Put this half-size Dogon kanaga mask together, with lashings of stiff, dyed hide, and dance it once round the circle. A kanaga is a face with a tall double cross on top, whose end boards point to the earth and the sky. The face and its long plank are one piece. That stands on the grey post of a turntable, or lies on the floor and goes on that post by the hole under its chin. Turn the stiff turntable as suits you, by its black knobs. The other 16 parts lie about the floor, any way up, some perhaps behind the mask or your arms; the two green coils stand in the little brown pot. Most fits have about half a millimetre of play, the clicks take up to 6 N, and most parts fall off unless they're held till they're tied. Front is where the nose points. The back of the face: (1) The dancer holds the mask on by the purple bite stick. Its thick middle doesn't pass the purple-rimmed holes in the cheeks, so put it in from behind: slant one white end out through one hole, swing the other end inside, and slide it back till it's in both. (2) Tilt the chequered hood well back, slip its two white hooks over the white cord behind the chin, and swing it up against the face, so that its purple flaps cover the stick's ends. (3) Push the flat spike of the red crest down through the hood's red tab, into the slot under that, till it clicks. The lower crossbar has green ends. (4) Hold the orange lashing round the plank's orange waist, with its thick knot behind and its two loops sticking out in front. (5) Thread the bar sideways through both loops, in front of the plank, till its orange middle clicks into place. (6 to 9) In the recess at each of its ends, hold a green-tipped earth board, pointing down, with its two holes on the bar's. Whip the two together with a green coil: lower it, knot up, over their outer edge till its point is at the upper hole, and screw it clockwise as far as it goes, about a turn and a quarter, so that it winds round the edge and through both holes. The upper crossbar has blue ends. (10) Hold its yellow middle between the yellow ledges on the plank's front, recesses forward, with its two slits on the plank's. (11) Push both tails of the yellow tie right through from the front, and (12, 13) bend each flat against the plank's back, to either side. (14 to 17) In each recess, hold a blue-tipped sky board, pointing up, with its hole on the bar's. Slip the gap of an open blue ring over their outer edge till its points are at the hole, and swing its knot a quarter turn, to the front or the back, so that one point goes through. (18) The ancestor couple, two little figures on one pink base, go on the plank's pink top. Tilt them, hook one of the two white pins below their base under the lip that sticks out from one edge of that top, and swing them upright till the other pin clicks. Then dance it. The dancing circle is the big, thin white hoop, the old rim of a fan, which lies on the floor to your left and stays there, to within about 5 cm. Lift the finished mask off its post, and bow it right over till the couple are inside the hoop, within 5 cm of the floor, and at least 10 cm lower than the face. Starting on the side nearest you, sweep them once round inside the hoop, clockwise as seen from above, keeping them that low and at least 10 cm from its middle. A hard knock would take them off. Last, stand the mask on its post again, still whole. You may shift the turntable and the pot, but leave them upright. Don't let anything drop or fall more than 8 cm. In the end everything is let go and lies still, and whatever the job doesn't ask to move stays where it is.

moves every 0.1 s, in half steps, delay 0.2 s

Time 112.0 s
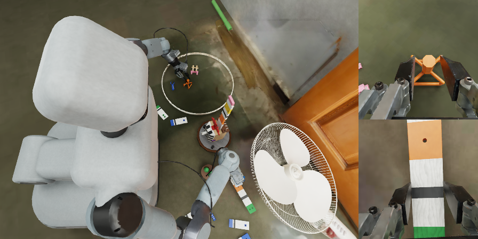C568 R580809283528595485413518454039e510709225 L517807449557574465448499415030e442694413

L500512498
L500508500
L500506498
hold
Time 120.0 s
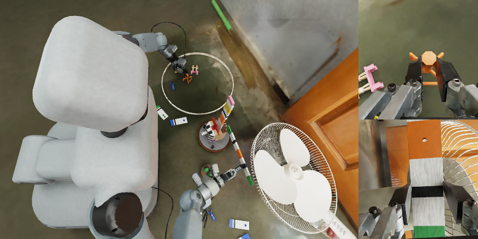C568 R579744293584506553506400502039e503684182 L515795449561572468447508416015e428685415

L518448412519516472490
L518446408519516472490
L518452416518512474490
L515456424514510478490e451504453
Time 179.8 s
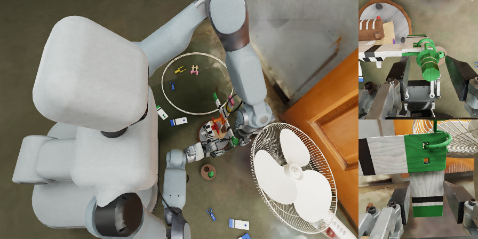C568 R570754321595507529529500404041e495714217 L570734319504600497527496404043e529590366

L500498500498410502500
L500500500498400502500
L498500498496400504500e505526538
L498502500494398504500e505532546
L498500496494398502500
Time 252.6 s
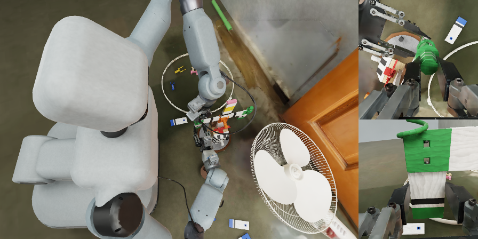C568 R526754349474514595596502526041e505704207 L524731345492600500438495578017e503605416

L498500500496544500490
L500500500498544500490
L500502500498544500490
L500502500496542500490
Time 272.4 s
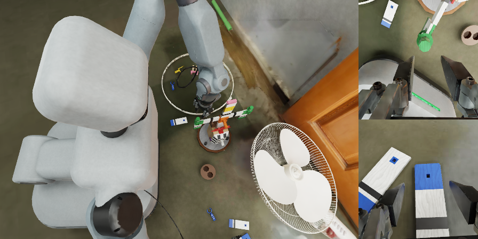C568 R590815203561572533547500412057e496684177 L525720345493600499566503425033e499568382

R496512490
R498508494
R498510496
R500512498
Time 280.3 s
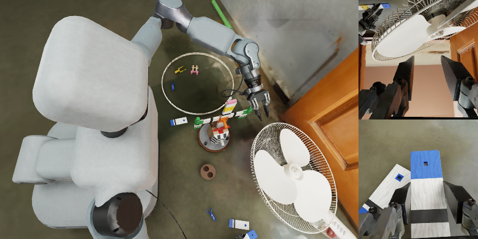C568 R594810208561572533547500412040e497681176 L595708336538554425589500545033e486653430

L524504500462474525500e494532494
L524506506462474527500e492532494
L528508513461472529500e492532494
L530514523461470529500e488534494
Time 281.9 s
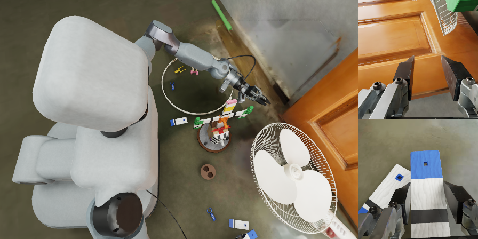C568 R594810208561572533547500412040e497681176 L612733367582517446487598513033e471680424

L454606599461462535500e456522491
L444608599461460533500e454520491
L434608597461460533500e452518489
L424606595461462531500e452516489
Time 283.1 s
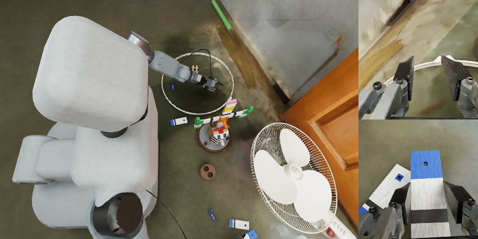C568 R594810208561572533547500412040e497681176 L569791426588548496473543414033e443689418

L383550578476462510500e456494491
L383544574476462508500e458492491
L385538572478464508500e460490491
L389530570482466506500e462488493
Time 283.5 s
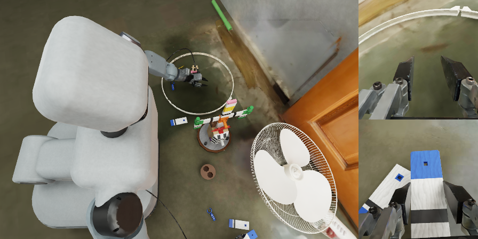C568 R594810208561572533547500412040e497681176 L546802442583555510496523403033e434687416

L393522568486468506500e464488493
L397518562486470504500e466488493
L403512560488472502500e470488495
L409510556490474502500e474488494
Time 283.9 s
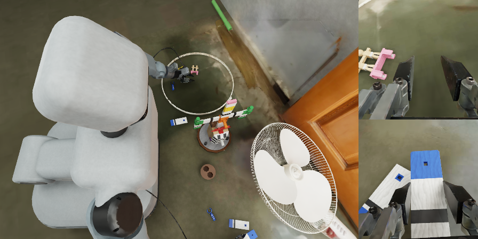C568 R594810208561572533547500412040e497681176 L524808456576561522520510403033e426685414

L415506550492476502500e476488494
L425502543494478500500e478488494
L433500539494480500500e480488496
L441498533496484500500e482490496
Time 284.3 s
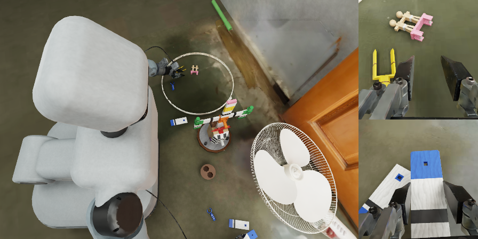C568 R594810208561572533547500412040e497681176 L506809467571563531538503408033e421683413

L451496529496486500500e486492496
L460498521496488500500e490494498
L474498514498492500500e494496498
L486500508e496498498
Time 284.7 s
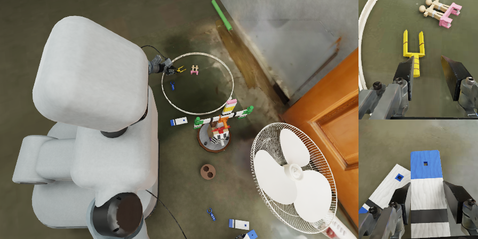C568 R594810208561572533547500412040e497681176 L494809474567564537549500413033e417681412

L494500504e500500500
hold
hold
hold
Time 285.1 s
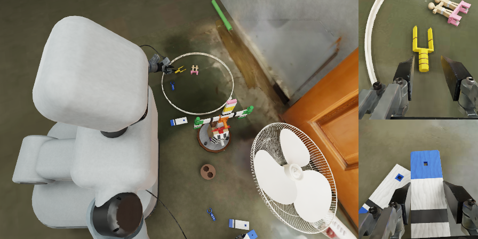C568 R594810208561572533547500412040e497681176 L492809475566564539551500414033e417681412

hold
L504504502500500500494
L508508506500500500494
L512508508500498500495
L510510508
L510512506
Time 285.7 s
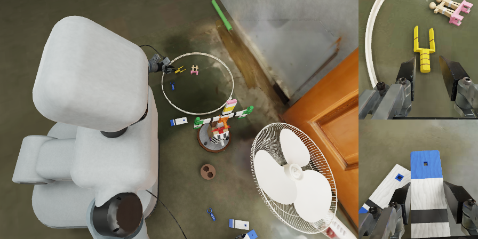C568 R594810208561572533547500412040e497681176 L492809476566564539551500414028e417682412

L510512506
L510510508
L510510508
L506512504
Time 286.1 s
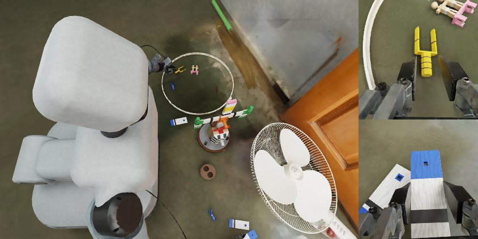C568 R594810208561572533547500412040e497681176 L494811478566565539552500414027e419684411

L504514500
L502516500
L504514500
L504514500
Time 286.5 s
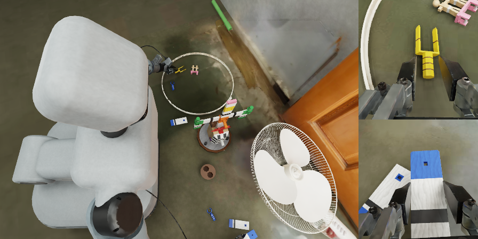C568 R594810208561572533547500412040e497681176 L495814479565565539552500414027e421687410

L504516500
L502516500
L502512500
L502512500
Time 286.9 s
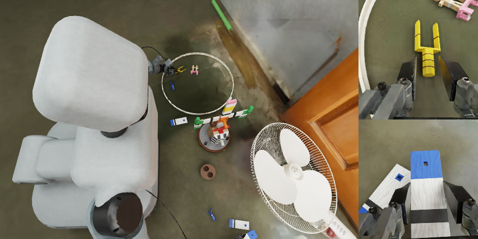C568 R594810208561572533547500412040e497681176 L495817479565565539552500414027e423690409

L504514498
L504516498
L502510500
L502506502
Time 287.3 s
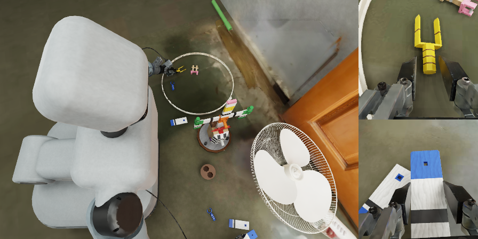C568 R594810208561572533547500412040e497681176 L495819479565565539552500414027e425693408

L502506500
L504504498
L504502498
L504500498
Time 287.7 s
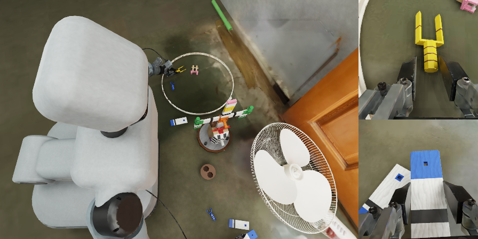C568 R594810208561572533547500412040e497681176 L494821479565565539552500415027e427694407

L504500498
L504500498
L504500498
L504500498
L504500498
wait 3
L502500500500498500473
L500500500500498500473
L500500498498500500484
L498502500500500500486
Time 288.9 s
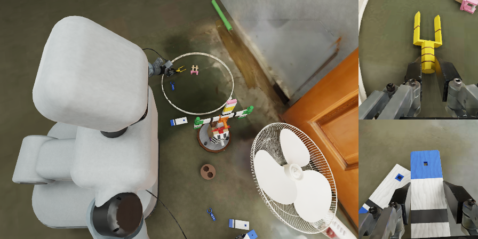C568 R594810208561572533547500412040e497681176 L495821479565564540552500415015e427694407

L496502502500500500486
L496500502500500500486
L496486502
L494472500
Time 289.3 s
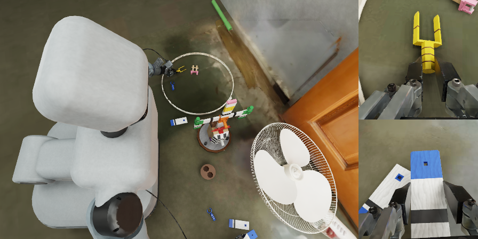C568 R594810208561572533547500412040e497681176 L495821478566564539552499415014e426694407

L482446492
L472428481
L480454482
L498486486
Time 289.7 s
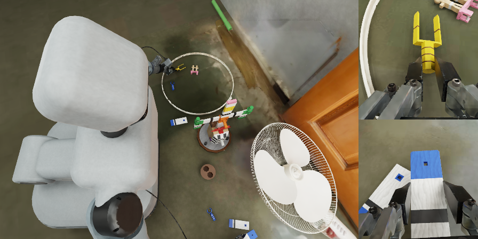C568 R594810208561572533547500412040e497681176 L493813478565564540553500415014e421687410

L502498496
hold
L496498502
L496498502
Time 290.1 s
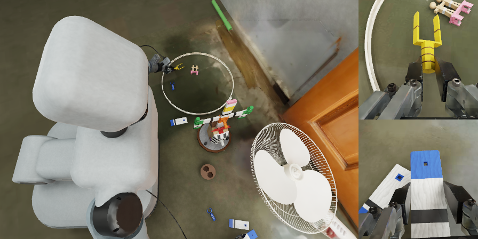C568 R594810208561572533547500412040e497681176 L492809476566565539552499415014e417681412

L496500502
L496498504
L498498504
L496500504
L496500504
L496498504
L498498502
hold
hold
L496500504
L496500504
L498500502
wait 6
Le500498500
L500500500502500502490e500498500
L502502498504504504490e500500500
L506504494504506506490e500502498
L508504496508506506490e500504498
L514502494510510506490e502504498
L516504490510512508490e502506496
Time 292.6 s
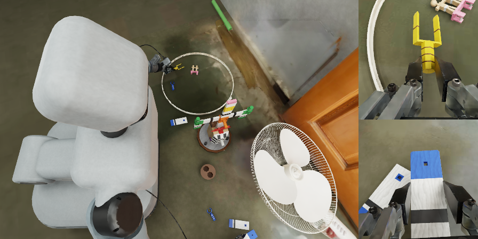C568 R594810208561572533547500412040e497681176 L492810477564565540550504413014e417681412

L520502494512510510490e502506496
L524500496516512508490e502508496
L530494495518514508490e502510494
L530492497522514510490e502510494
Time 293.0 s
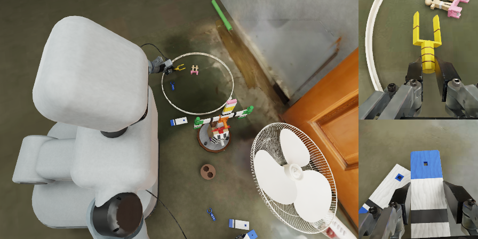C568 R594810208561572533547500412040e497681176 L494810476563566541542516411014e417682411

L536486501524516508490e504510494
L542482501526518506490e504510494
L546474503528518505490e504510494
L552466501530518505490e502510494
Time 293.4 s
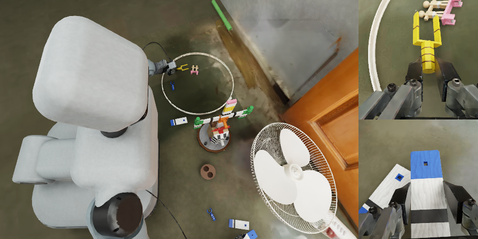C568 R594810208561572533547500412040e497681176 L500808476563563545529535411014e417684410

L558456503534518501490e504512494
L564450499536520499490e504512494
L568444495538520499490e504512492
L574432493540520495490e504512492
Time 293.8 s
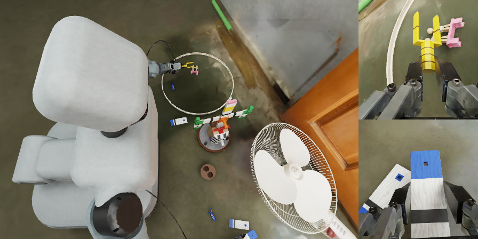C568 R594810208561572533547500412040e497681176 L510801477568553550515557419014e418686409

L578422487540522491490e504512492
L580416479542524491490e504512492
L579410471542522489490e506512492
L581402461542522485490e506512492
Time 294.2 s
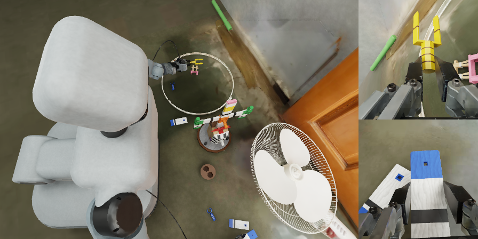C568 R594810208561572533547500412040e497681176 L524786475578535552505579439014e419688407

L579396451544524483490e506514492
L575394441544526481490e506514492
L569392431542526479490e506512492
L563394421542526477490e506512494
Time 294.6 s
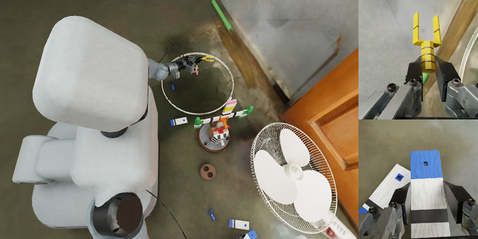C568 R594810208561572533547500412040e497681176 L540766466589510544505594467014e419691406

L554394411540526477490e506512492
L544400405538526477490e504512492
L536402399538528475490e506512492
L528410393536528475490e508512494
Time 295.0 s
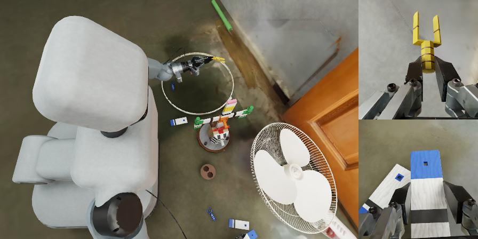C568 R594810208561572533547500412040e497681176 L552745448596485524516599495014e421693404

L518418394534526475490e508510494
L508426390532528475490e506510494
L500434392530528477490e506510494
L494444398528526477490e506510494
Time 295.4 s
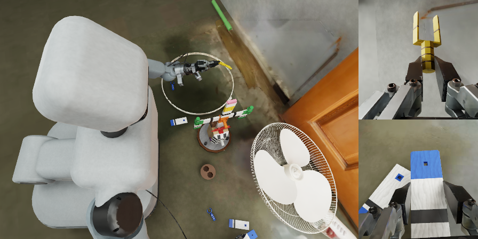C568 R594810208561572533547500412040e497681176 L556727425594465497535592516014e422695403

L488452402526524478490e506510494
L484462410524524482490e504508494
L480468416522522484490e504506494
L479472426520520484490e504506496
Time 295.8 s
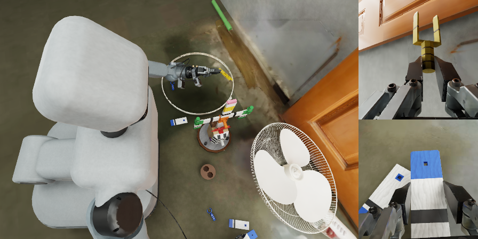C568 R594810208561572533547500412040e497681176 L554717404585455471552582526014e423697402

L477480432518518486490e504506496
L479484444516516488490e504506496
L483488452512514490490e504506496
L487490464508510492490e504504498
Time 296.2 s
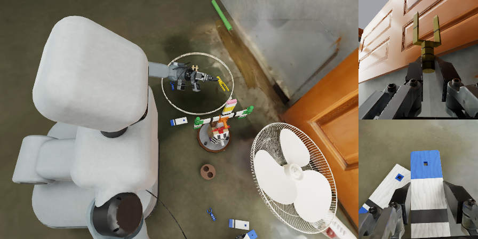C568 R594810208561572533547500412040e497681176 L549713389574453453564572528014e423698401

L489494472506508494490e502502498
L494496482504506496490e502502498
L498496492e502502498
hold
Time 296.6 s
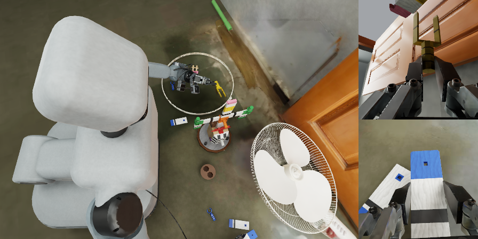C568 R594810208561572533547500412040e497681176 L546712382568452445569567527014e424699401

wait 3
R498496524504498500490e502500500
R492486592514490504490e506502504
R479466684528476509490e512504510
R463432773542464513490e520506516
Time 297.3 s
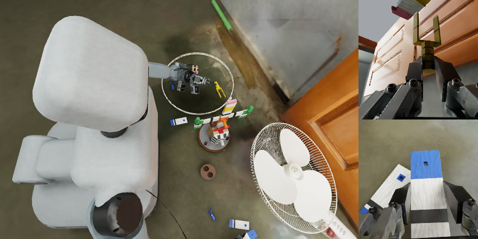C568 R594810211560572535548502412040e498682177 L546712382568452444570567527014e424699400

R440384825552454515490e526506520
R458414705532470509490e516504512
R438384709534466509490e516504514
R379324766546448515490e524504518
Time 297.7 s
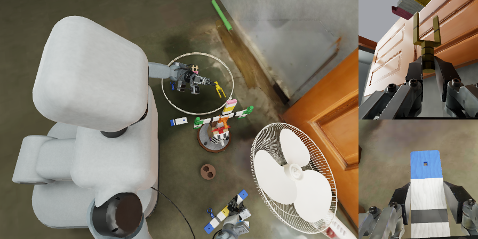C568 R584796262541563566566530431040e501683179 L546712382568452444570566527014e424699400

R410354710538460507490e522504518
R387332682538456505490e522504518
R323282687542440511490e524502520
R371322646534456505490e520502518
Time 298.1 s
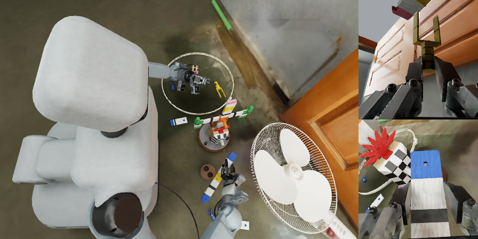C568 R565769304513545588578550463040e505684183 L546712382568452444570566527014e424699400

R362326603530456503490e520500516
R309300583532442505490e522500518
R361340565528458501490e518502516
R375368530520462500490e516500514
